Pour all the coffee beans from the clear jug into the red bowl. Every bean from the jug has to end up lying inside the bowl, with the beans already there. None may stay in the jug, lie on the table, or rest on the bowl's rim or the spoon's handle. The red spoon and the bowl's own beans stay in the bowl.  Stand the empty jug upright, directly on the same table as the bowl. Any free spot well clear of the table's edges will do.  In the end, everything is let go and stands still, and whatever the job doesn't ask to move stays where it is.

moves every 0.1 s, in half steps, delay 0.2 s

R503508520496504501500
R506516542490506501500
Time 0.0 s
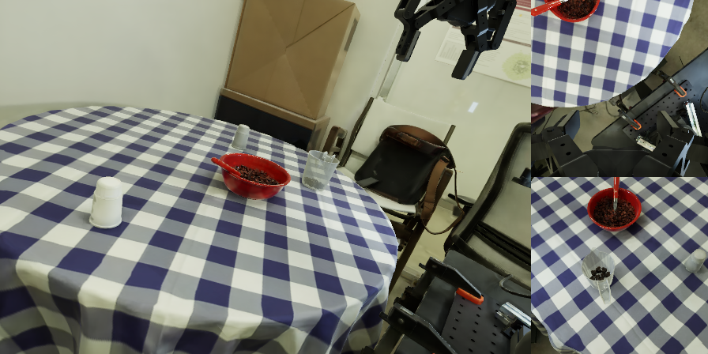C522 R556496363501600499599499517085

R512530579480512503500
R515538599476514503500
R518550625470518504500
R518556635468520505500
R519560643464522505500
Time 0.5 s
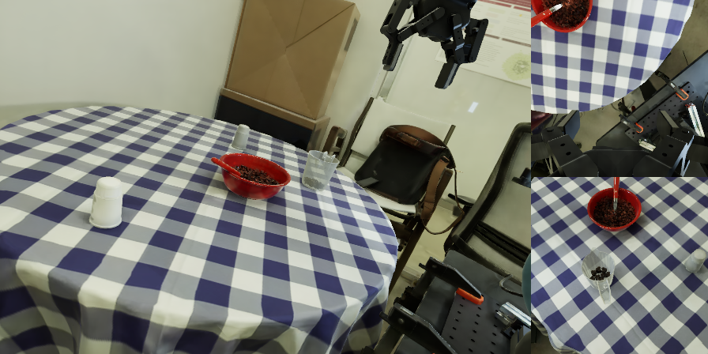C522 R558502380499599486600503508085

R519560641464522505500
R521560640465520507500
R519562641465520507500
R519564641464522505500
R518564639464522505500
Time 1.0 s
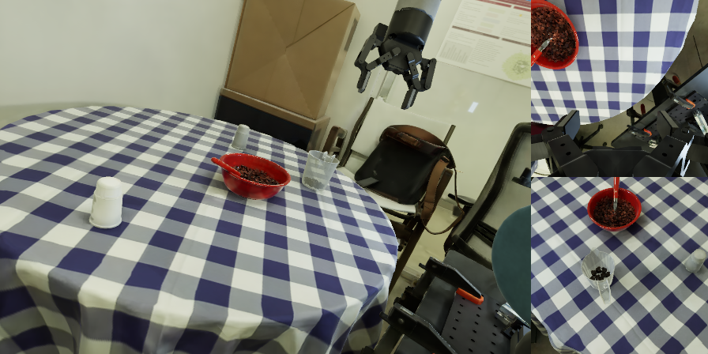C522 R562514409491593464599507492085

R518566639464522505500
R518568637465522507500
R516574635464522505500
R516576633464522505500
R513584631464522505500
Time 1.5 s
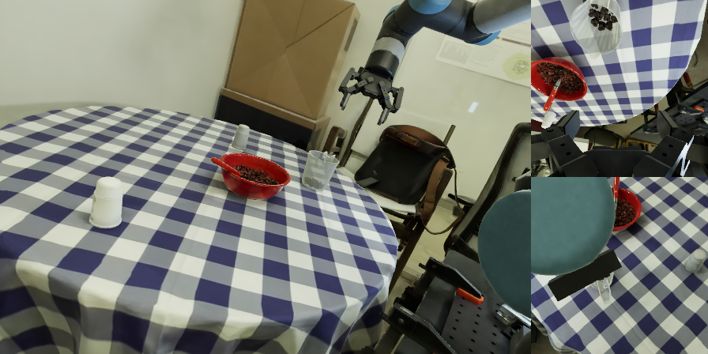C522 R566528441479580443596507474085

R513588628464522505500
R507590604468518505500
R504590582472516504500
R498574541482510503500
R496562515490506501500
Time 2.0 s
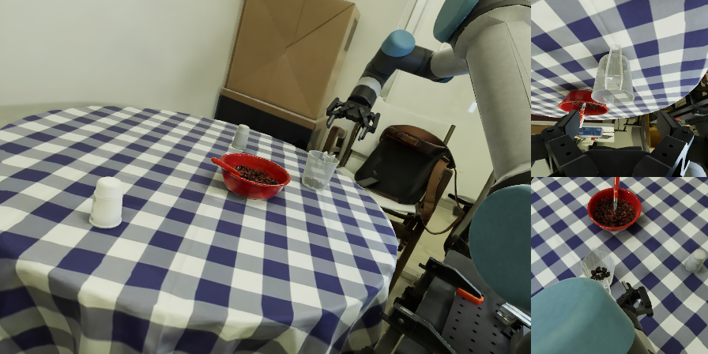C522 R568546469467562429591502459085

R495532495
R497518496
R500506498
R499506496
R499504496
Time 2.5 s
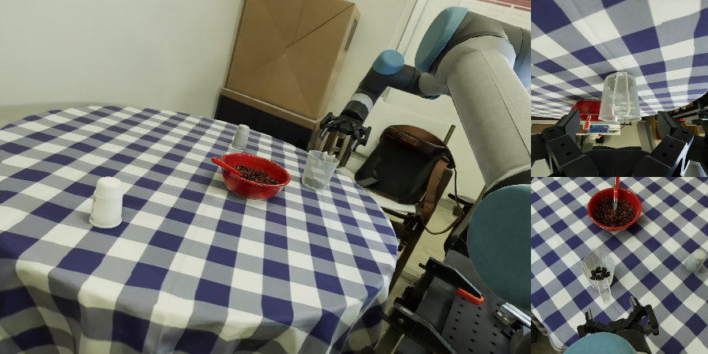C522 R568555472464558427590500455085

R499504496
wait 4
R496512488498502500493
R493524479498502500493
R487532464500504500483
R483528456502502500490
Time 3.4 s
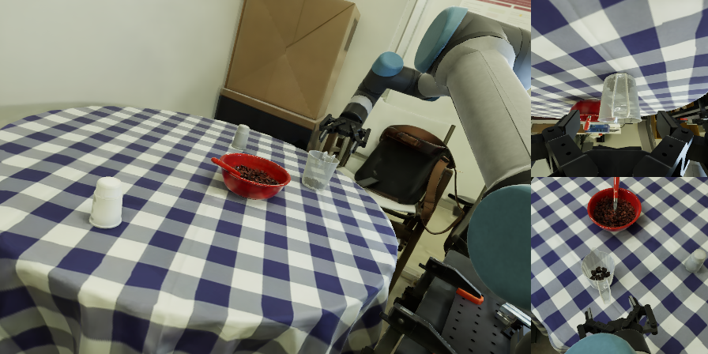C522 R567558470463557426589500455078

R481516456502502500478
R483506466502500500487
R487498480502500500475
R490496487502500500487
R495494495502500500478
